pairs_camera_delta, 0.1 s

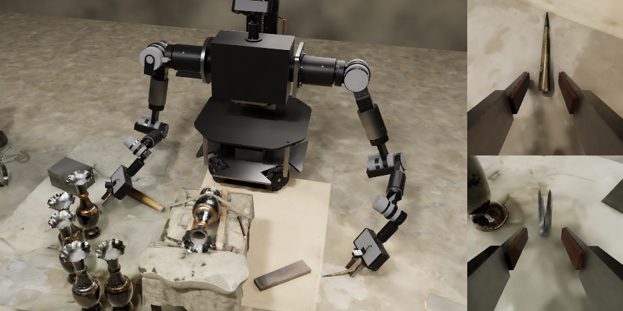R -580 204 2107, -68 70 23, -29 -54 79, 42. L 460 450 1835, -52 76 40, -18 -55 81, 36. Camera 1426, 0 -83 -56

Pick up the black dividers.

R: position x=-19 y=+21 z=+6 grip=-1 | L: position x=+13 y=-25 z=-13 rotation rx=+0.1 ry=-0.1 rz=-0.1 grip=-1
